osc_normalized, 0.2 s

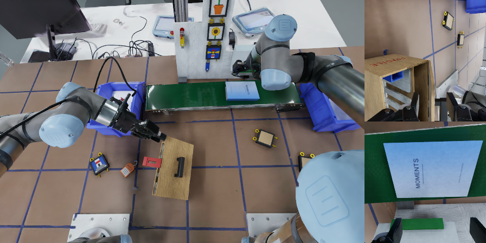R 702 -290 189, 31 -1 -95, 5 100 0, 86. L 383 87 239, -23 -75 -62, -9 -62 78, 40. Camera 183 -26 814, 41 5 -91, -1 -100 -6

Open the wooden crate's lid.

[0.000, 0.000, 0.000, 0.000, 0.000, 0.000, -0.98, -0.017, -0.060, -0.050, 0.004, 0.000, 0.000, 0.09]
